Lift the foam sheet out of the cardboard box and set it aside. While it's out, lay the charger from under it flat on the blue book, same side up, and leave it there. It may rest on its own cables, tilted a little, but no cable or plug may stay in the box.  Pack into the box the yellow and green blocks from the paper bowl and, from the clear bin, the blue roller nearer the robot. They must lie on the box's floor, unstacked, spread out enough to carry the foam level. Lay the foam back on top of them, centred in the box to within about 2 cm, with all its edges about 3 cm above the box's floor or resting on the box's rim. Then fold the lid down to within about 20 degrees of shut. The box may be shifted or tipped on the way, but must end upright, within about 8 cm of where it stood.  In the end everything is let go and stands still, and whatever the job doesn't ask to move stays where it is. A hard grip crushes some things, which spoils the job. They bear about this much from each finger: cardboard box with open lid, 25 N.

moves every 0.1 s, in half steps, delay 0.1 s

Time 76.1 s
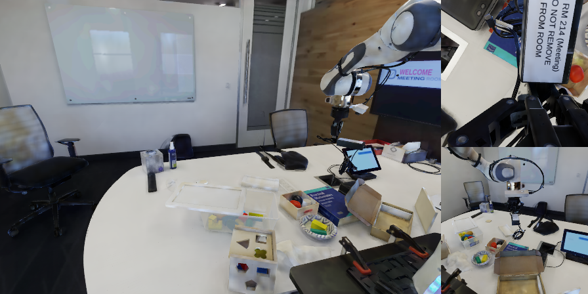C520 R643584502501600498437499423016e631475392

R493494524
R494492514
R496494504
R499496499
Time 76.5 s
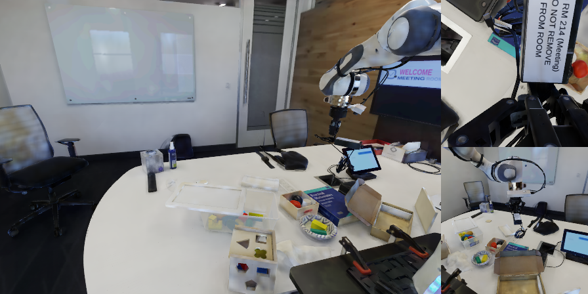C520 R642584507500600499438499422016e631477394

R500498494
R501498493
R501498493
R500498494
R500498494
R500498494
R500498494
R500498494
R500498494
R497528500
R496558504
R494584511
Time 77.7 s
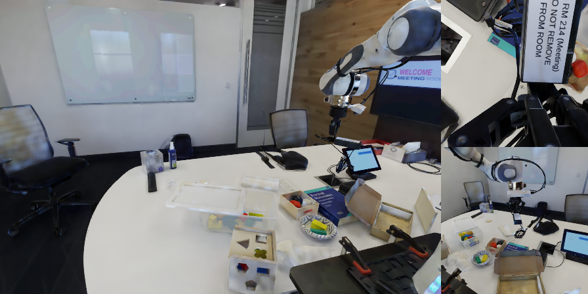C520 R642586506499600498438498422016e631478395

R496578518
R496590524
R496594527
R496600530506500497490
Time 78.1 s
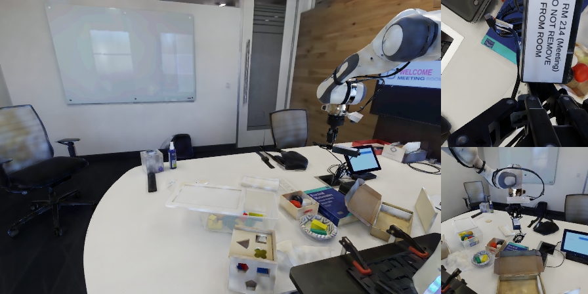C520 R640597505499600497438497422016e631482398

R499582527506500497490
R495584523507500499490
R492586520507500499490
R490590516506500500490
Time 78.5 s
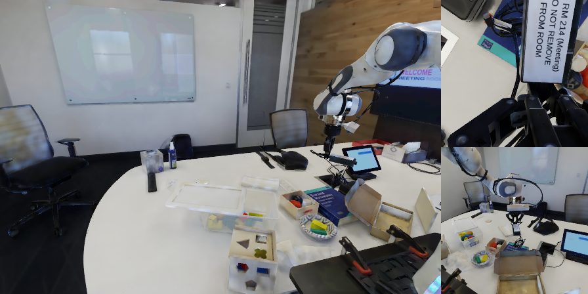C520 R639607506500600497438498422016e630486402

R487598504
R486602497
R486592494
R484592490506500497490
